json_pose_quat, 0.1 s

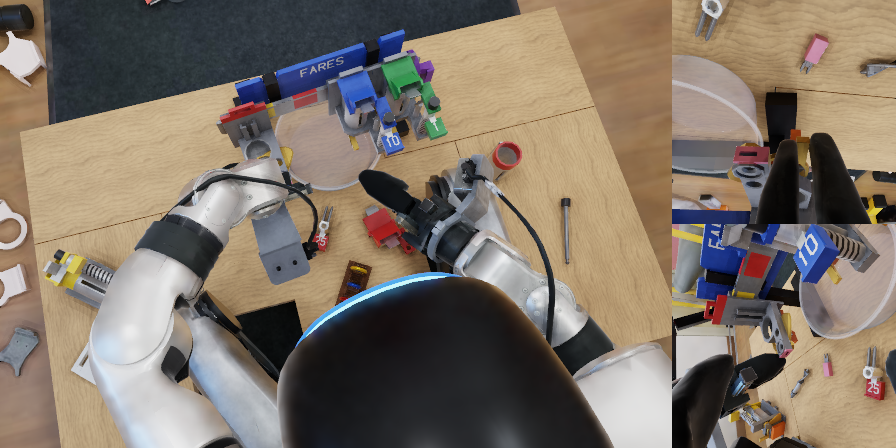R 256 -88 345, 83 33 -45, -30 -42 -86, 85. L 334 48 283, 29 -2 -96, 6 100 -1, 8. Camera 118 34 942, 21 -9 -97, -38 -92 0
{"right": {"position": [0.256, -0.088, 0.345], "rotation": [0.389, -0.766, 0.375, -0.349], "gripper": 0.085}, "left": {"position": [0.334, 0.048, 0.283], "rotation": [0.146, 0.027, 0.989, -0.007], "gripper": 0.008}}

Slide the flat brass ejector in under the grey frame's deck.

{"right": {"position": [0.252, -0.079, 0.347], "rotation": [0.399, -0.765, 0.371, -0.342]}, "left": {"position": [0.340, 0.049, 0.283], "rotation": [0.147, 0.027, 0.989, -0.002], "gripper": 0.000}}
